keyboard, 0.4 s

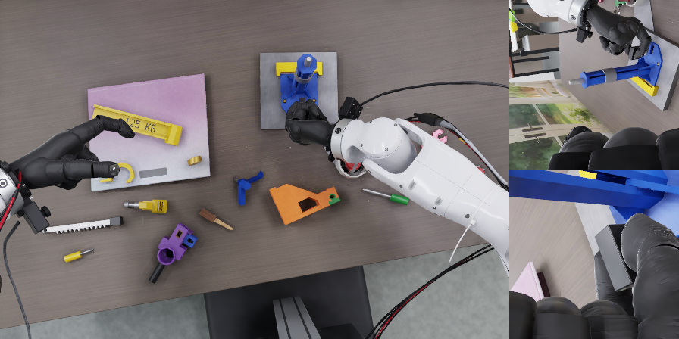R 94 1095 220, 4 87 50, 100 -5 0, 10, tips 17 -132 190, 16 -155 187, -3 -123 118, 10 -123 107, 23 -120 99. L -203 780 71, 99 6 -12, 4 74 68, 74, tips -50 97 200, -41 186 201, -27 122 116, -12 121 111, 6 120 104. Camera 1167, 0 100 8, 100 0 0

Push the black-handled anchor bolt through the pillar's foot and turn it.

R> x10
